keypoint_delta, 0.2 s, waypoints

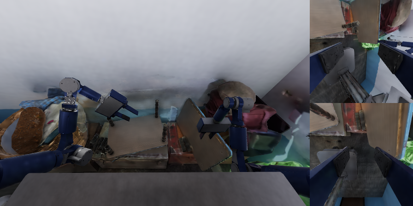R 321 637 323, 0 100 -1, 100 0 1, 52. L -137 478 372, 70 71 1, 71 -70 2, 71. Base. Camera 1012, -1 71 70, 100 1 0

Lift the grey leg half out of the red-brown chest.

R500500500504500500495500500 L500500500497503500503497500 B509503500
